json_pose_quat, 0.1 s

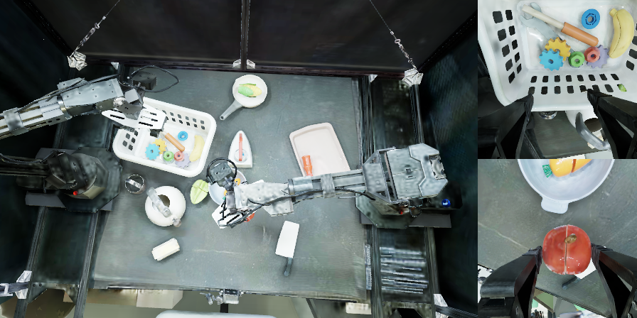R -83 -24 128, 0 -2 -100, 61 -79 2, 51. L 114 262 172, 0 1 -100, -19 -98 -1, 60. Camera -164 -11 962, 26 1 -97, 5 -100 0
{"right": {"position": [-0.083, -0.024, 0.128], "rotation": [0.010, 0.947, 0.321, -0.003], "gripper": 0.051}, "left": {"position": [0.114, 0.262, 0.172], "rotation": [0.005, -0.996, 0.094, 0.000], "gripper": 0.060}}

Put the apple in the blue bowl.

{"right": {"position": [-0.071, -0.012, 0.140], "rotation": [0.001, 0.941, 0.339, 0.000], "gripper": 0.044}, "left": {"rotation": [0.006, -0.996, 0.093, 0.001]}}
